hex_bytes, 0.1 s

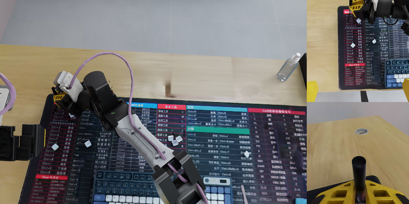R -281 756 426, -92 26 29, 30 1 95, 9. L -279 539 212, 5 88 47, 100 -2 -5, 94. Camera 852, 1 88 47, 100 -1 0

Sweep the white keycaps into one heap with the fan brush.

7EF7FE7FE800800800FFF800800800800800800000
